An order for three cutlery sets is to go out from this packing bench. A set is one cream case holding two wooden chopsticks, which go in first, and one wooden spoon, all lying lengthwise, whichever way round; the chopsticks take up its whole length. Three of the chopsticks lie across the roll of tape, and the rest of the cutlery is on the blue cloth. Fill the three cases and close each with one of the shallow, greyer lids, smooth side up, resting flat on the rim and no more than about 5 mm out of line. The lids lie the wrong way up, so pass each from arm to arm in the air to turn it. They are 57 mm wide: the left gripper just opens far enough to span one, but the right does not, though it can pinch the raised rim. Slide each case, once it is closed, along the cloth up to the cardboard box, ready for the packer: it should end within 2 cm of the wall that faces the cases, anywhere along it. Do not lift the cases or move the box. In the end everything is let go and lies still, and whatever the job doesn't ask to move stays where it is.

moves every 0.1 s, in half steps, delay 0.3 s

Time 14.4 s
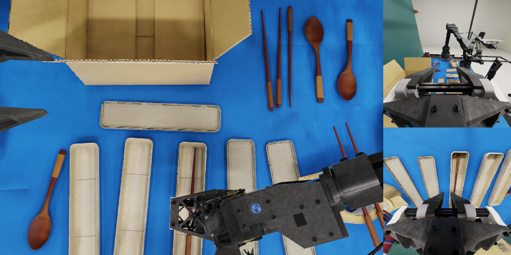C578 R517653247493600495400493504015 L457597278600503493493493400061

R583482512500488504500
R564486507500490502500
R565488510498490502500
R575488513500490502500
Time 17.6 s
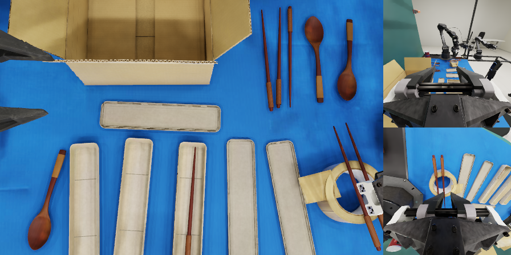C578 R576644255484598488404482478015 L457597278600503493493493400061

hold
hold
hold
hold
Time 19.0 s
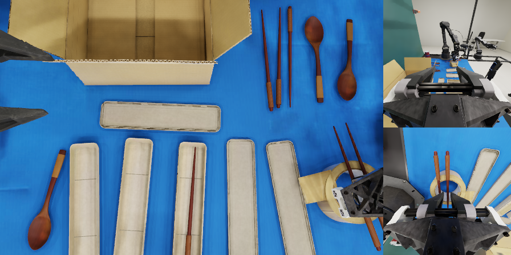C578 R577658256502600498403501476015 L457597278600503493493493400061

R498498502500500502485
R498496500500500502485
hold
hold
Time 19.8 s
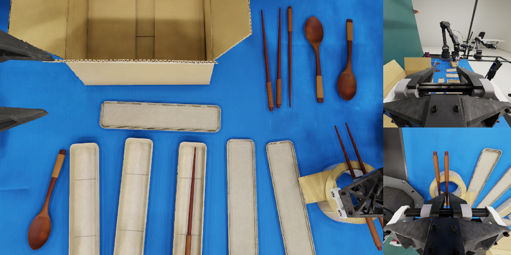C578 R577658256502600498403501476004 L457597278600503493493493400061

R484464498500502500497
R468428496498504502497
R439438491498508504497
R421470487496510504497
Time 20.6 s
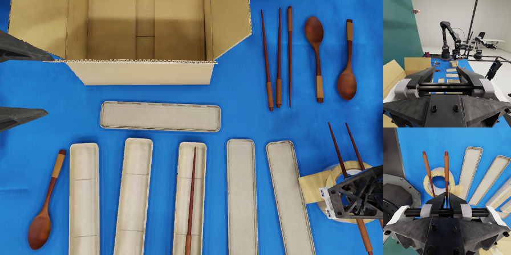C578 R566650255501600497402500481004 L457597278600503493493493400061

R411504484496510504497
R409504484496510502497
R409502484496510504497
R411502486496510504497
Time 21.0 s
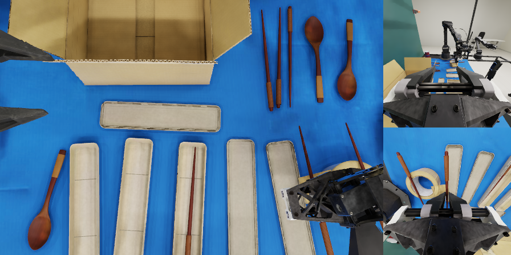C578 R552651253500600495401500487004 L457597278600503493493493400061

R409500486496510504497
R411500486496510502497
R411500486496510504497
R411498486496512504497
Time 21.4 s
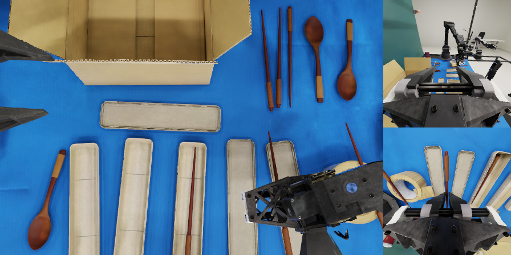C578 R537653250499600494400499493004 L457597278600503493493493400061

R411498486496512504497
R411496486496512504497
R413494486495512506497
R419494487495512506497
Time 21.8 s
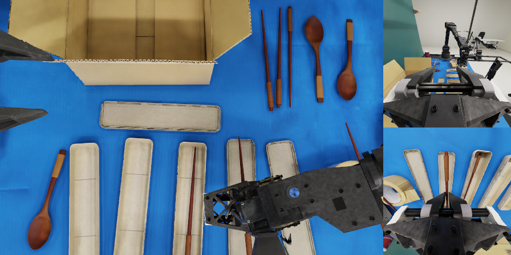C578 R523655248499600493400499499004 L457597278600503493493493400061

R437490489495508506497
R451496492498506504497
R459502491498506504497
R465506492498504504497
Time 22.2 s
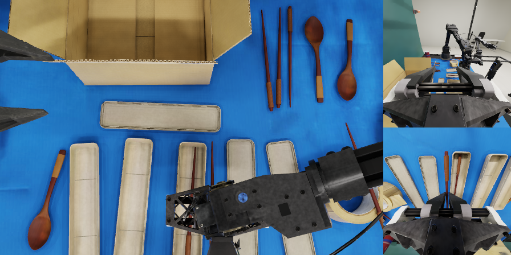C578 R511656246498600491400498504004 L457597278600503493493493400061

R466500494495504506497
R470498495497504506497
R474494495497504506497
R476494495497504506497
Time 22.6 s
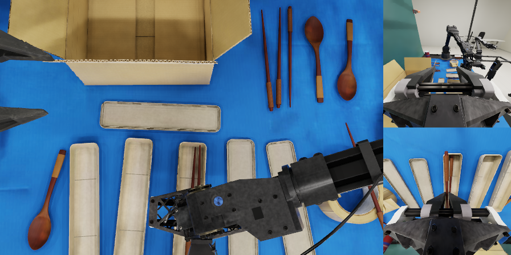C578 R506660245498600491400499506004 L457597278600503493493493400061

R474492495497502506497
R474492495497504506497
R478488497497504506497
R484486496497502506497
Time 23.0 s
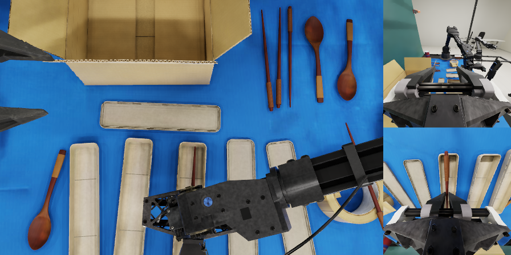C578 R504662245498600491400499507004 L457597278600503493493493400061

R486484496497502506497
R486480496497502506497
R486480496497502506497
R486482498497502506497
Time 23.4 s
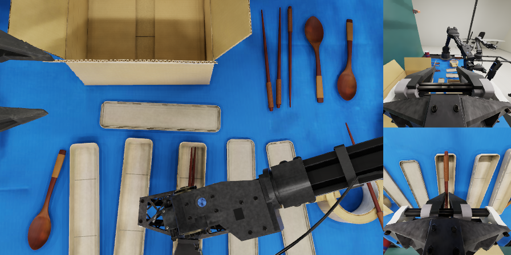C578 R503663245498600491400499508004 L457597278600503493493493400061

R490486497
R494488497
R496488498
R498490498
R498490498
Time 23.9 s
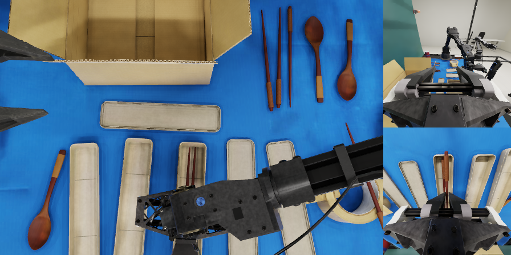C578 R502662245497599490400497509004 L457597278600503493493493400061

R498492500
R498492500
R500494500
R498496502
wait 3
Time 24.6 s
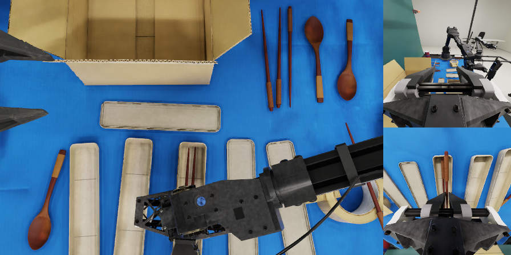C578 R501661245496599490400497509004 L457597278600503493493493400061

R504520502500498496497
R509538505503496490497
R509544505503496490497
R507544505503498490497
R509534513503498492497
R507526523503498492497
R508524521503498492497
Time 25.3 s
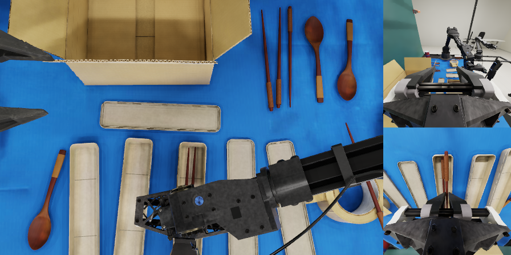C578 R501663245497600490400498509004 L457597278600503493493493400061

R511526513503498492497
R509534505509498493497
R510544499515496496497
R510542497513496495497
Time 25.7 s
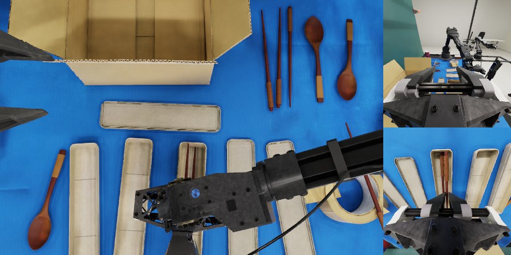C578 R501664248498600491400499510004 L457597278600503493493493400061

R511532491509496495497
R512528487505496494497
R510526483
R510524483
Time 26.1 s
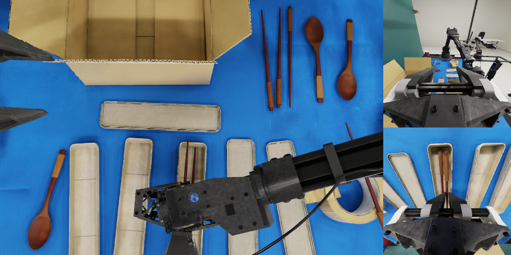C578 R501666249498600496400498509004 L457597278600503493493493400061

R510524485
R509522491500498496514
R509522495502498496508
R511522495
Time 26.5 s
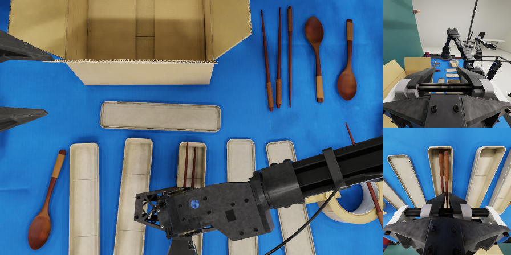C578 R501666247498600497400498508004 L457597278600503493493493400061

R513524495503498494500
R510522497
R508516497
R506508499
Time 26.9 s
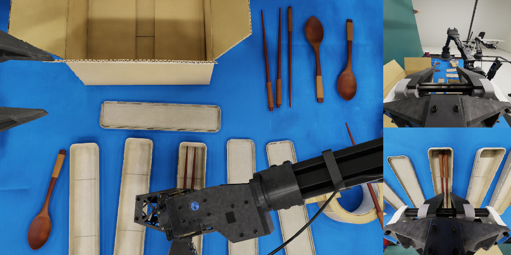C578 R501667247498600497400498508012 L457597278600503493493493400061

R504504500
R504504500
R502476500498502502500
R500446500497502506500
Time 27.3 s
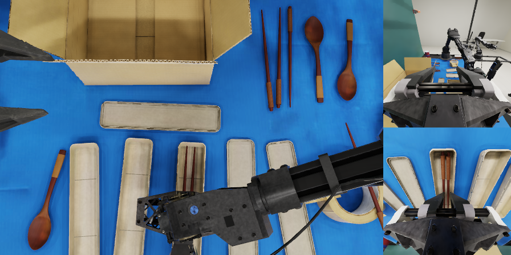C578 R502669247499600497400500507012 L457597278600503493493493400061

R516416502497498510505
R536396504497496512505
R558418507497492510500
R572444506497490508500
R576462507497488508500
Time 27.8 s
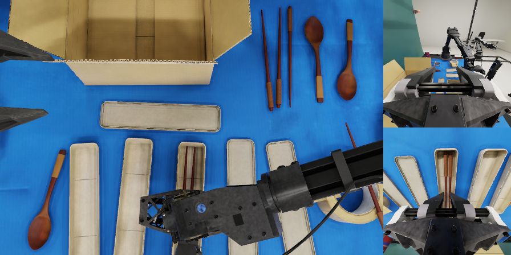C578 R505660247497600497400497508016 L457597278600503493493493400061

R554474504497492506500
R552474504497492506500
R564476505497490506500
R576474507495488507500
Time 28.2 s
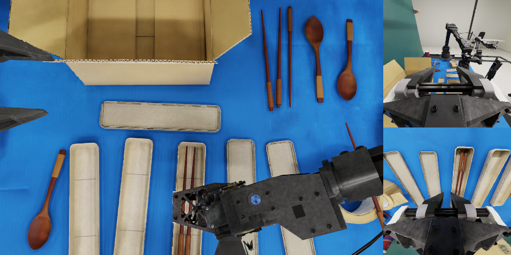C578 R517654249495600496400495503016 L457597278600503493493493400061

R552480504495492506500
R552482504497494506500
R566484508498492504500
R578480507497490506500
